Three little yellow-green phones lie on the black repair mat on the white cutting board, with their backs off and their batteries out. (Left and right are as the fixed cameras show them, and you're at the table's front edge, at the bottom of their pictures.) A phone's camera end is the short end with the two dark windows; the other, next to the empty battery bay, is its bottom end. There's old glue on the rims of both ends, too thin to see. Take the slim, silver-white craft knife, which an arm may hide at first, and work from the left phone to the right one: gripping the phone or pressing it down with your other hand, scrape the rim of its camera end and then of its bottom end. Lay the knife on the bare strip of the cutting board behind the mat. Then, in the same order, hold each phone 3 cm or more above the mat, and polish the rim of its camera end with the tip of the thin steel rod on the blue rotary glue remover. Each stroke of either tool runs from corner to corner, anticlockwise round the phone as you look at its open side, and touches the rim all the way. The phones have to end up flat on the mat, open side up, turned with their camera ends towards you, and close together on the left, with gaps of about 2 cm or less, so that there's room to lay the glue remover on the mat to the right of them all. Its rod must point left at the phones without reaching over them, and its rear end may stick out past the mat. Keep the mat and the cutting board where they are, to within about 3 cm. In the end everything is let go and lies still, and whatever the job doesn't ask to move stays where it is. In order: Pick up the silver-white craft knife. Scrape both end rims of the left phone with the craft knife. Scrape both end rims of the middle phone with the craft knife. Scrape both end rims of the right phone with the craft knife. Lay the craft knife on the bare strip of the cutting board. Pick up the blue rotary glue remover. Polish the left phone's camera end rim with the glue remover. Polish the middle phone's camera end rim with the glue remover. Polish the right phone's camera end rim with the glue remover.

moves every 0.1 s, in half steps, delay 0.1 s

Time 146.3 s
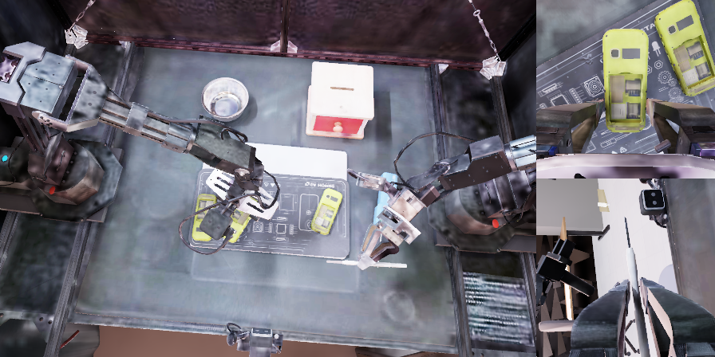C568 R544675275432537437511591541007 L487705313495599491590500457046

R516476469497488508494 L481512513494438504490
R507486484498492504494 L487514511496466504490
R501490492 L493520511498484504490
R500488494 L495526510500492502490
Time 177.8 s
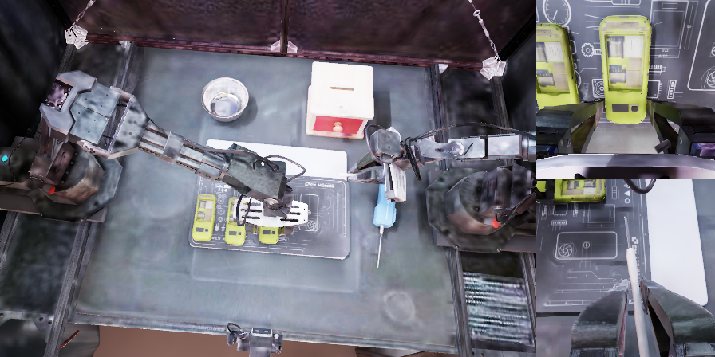C568 R547692329426566507507498600007 L503712302500600494400500505047

hold
hold
hold
hold
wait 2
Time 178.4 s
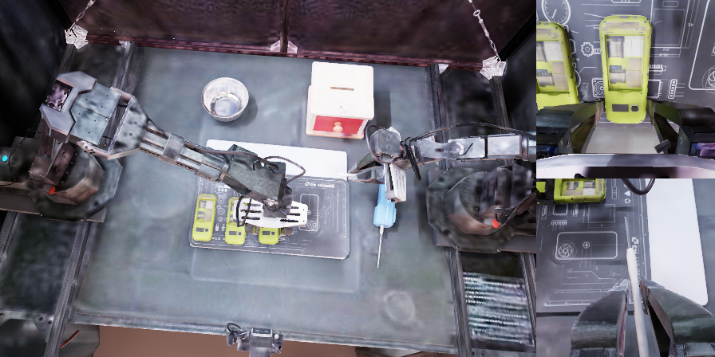C568 R547692329426566507507498600007 L503712302500600494400500505046

hold
R486500503 L504498500500500500514
R474500508 L506500500500500500510
R441498518500500498494 L508486499500500498509
R416496526498500498494 L508472499
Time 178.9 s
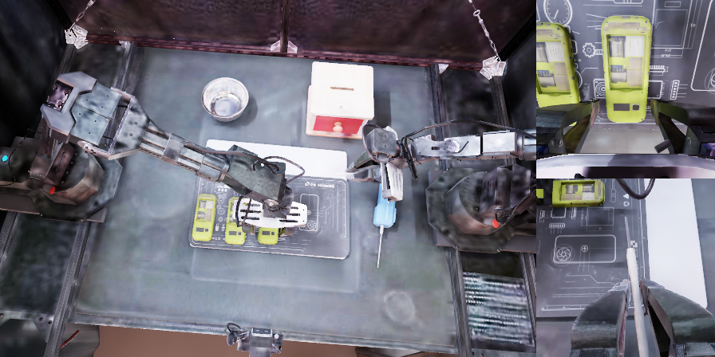C568 R544692330426567507507498600007 L502712302499600495400499506056

R392496531 L510456497
R382498536498500502494 L514444499
R371508543 L500440502500500494500
R361516547498502504494 L484446507499500492500
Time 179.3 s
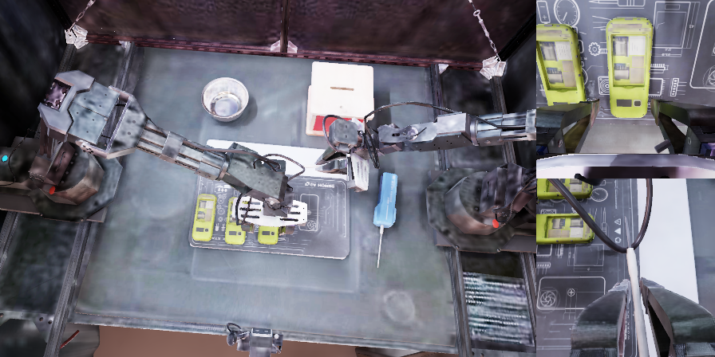C568 R523694337427568506506498600007 L502708302498600495400498505056

R365532551 L445456516499500492500
R373544553498506502494 L408466526502498494500
R389544548 L382480536
R403546545498504500494 L368488539504498496500
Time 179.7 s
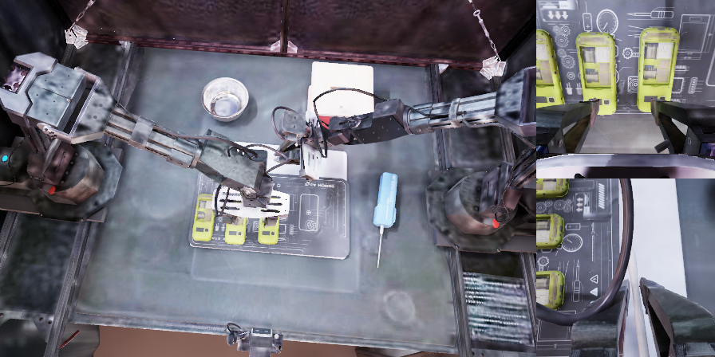C568 R504701344427568506508499600007 L490703306500600496400500505056

R426528533 L378504538
R447514522 L394512531
R471500512 L429518523502500500500
R482494505 L459516515504500502500
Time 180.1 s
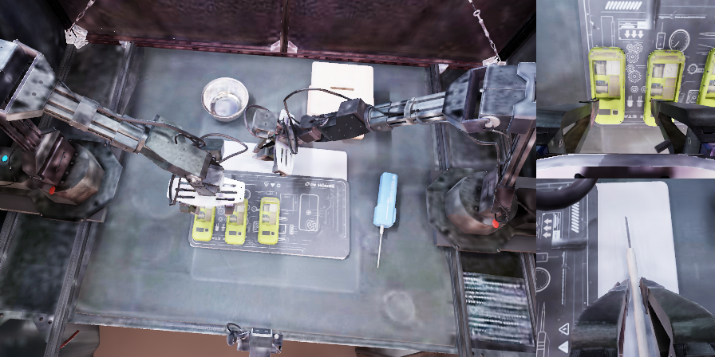C568 R493709350428569507509500600007 L470703312501600497400501504056

R490494503500500502494 L482512507
R492496501 L494506502
R492498501500500500494
R492500501
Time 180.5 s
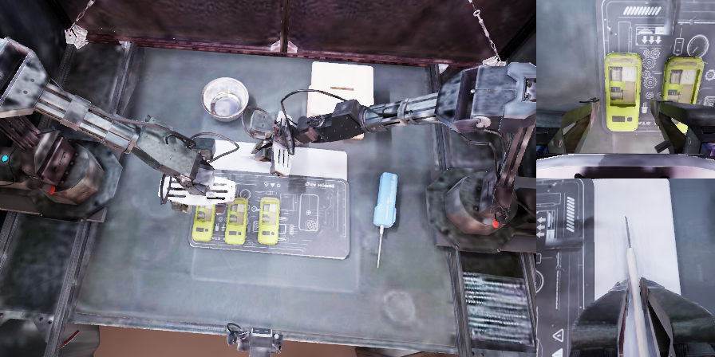C568 R492712350429570507509500600007 L467705313500600499400500504056

R492500501
R492498499500498502494
R494498498
R496500498
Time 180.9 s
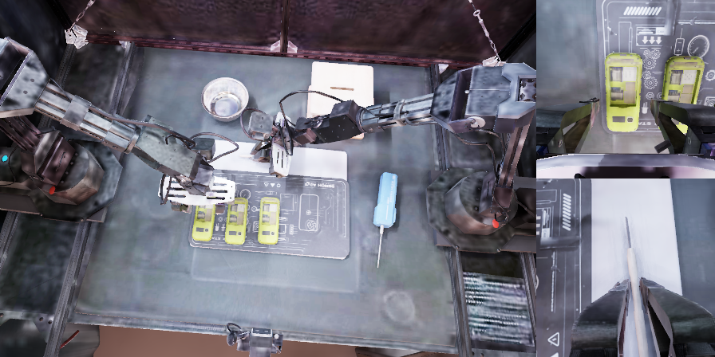C568 R492714350429570507509500600007 L466705313500600499400500504056

R496498498
R498500496
hold
hold
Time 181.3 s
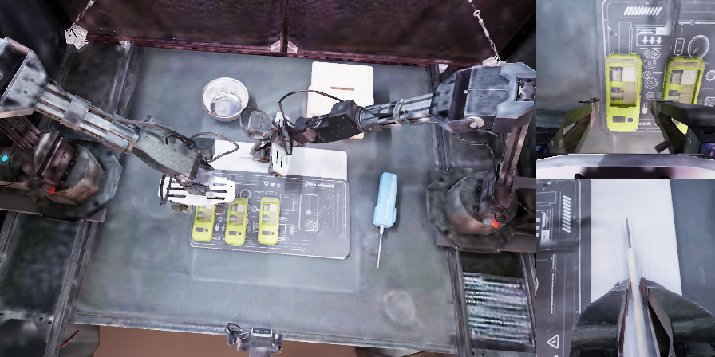C568 R491714351429570506510501600007 L466705313500600499400500504056

hold
R498498496
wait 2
R498498496
hold
R500498498
R500496498
R500494498
R500494498
R500494496
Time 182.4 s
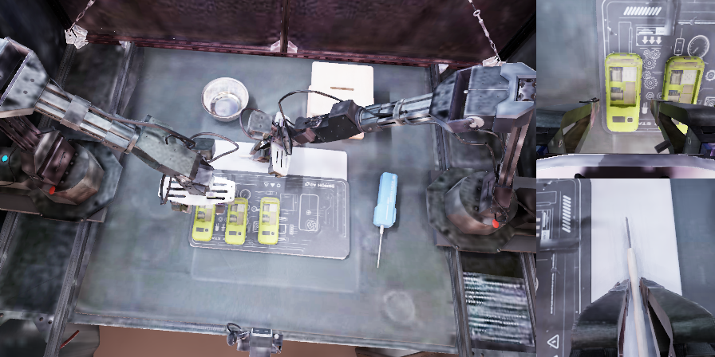C568 R491714351429570506509500600007 L466705313500600499400500504056

R500492498
R498492496
R500494498
R500492496
R500494498
R500494498
R500494498
R500494500
R500492500
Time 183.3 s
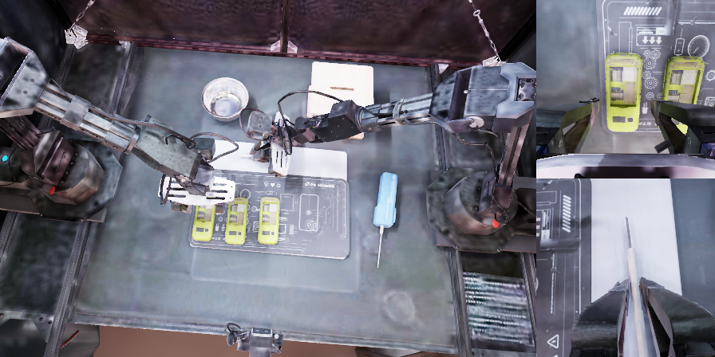C568 R491714351429571506509500600007 L466705313500600499400500504056

R498492498
R500494498
R500494500
R500496500
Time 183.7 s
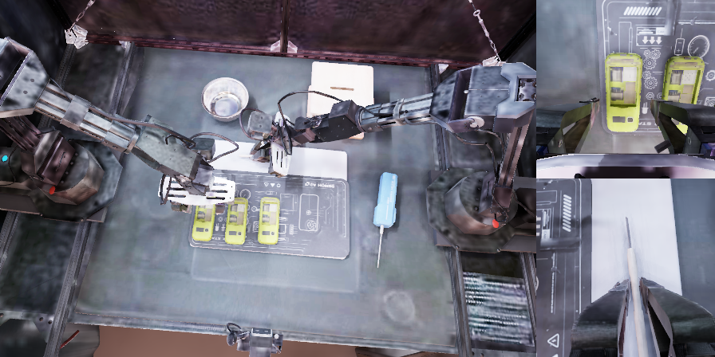C568 R491713350429571506509500600007 L466705313500600499400500504056

R498496498
hold
hold
R500500500502500500540
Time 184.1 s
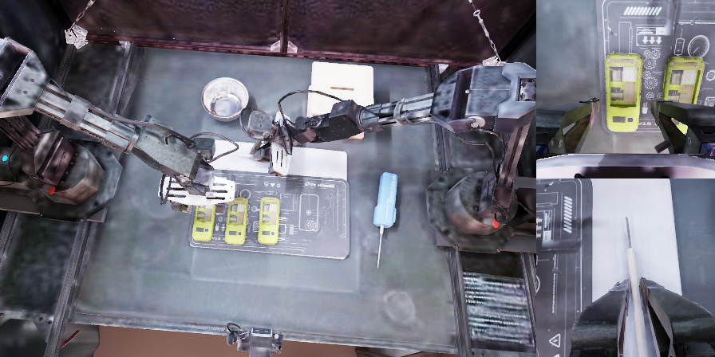C568 R491713350429570506509501600007 L466705313500600499400500504056

R500500500502500500540
R500500500500500500540
R500500500500500500527
R500502498500500500514
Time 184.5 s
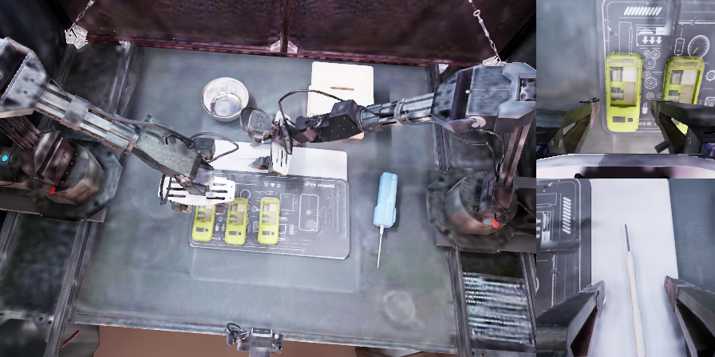C568 R491713351429570507509500600054 L466705313500600499400500504056

R500502498500500500505
hold
hold
hold
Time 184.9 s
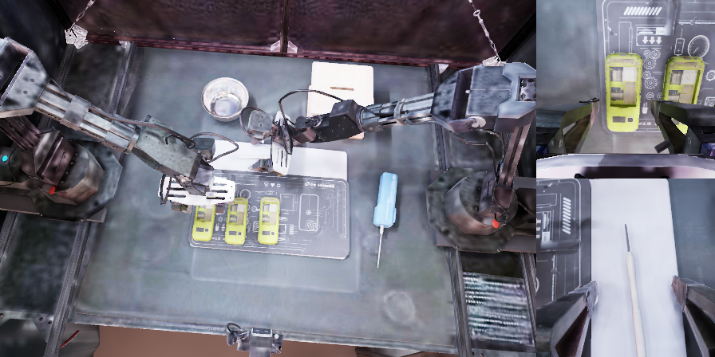C568 R491713351429570507510500600063 L466705313500600499400500504056

R500496498
R500488498500500502500
R498460500503500508500
R498436498505500512500
R510416493507494514500
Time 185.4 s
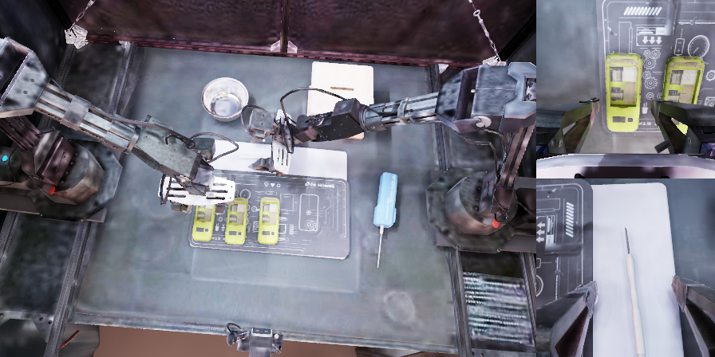C568 R491709351427568507510499600063 L466705313500600499400500504056

R519406489509488515500
R550420475511472509500
R578438469514462503500
R604462465518452495500
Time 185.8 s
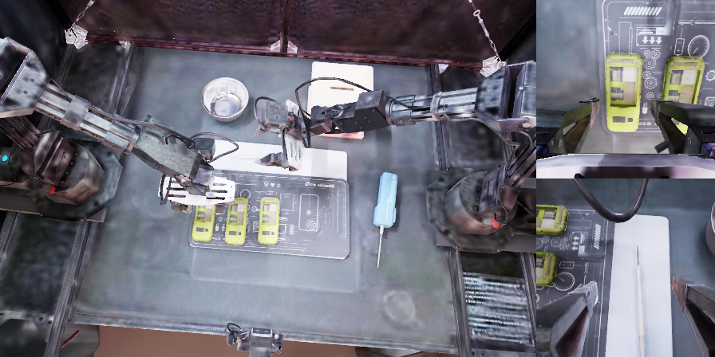C568 R497694346422562502497493600063 L466705313500600499400500504056

R616478462519446491500
R623488458521444487500
R625494456521442483500
R623498454521442481500
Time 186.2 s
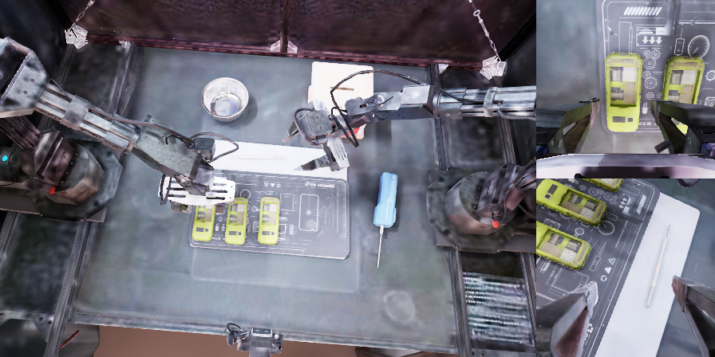C568 R519687337428568483460480589063 L466705313500600499400500504056

R625502454523442478500
R625506454524440476500
R627510453524438472500
R627514455526436468500
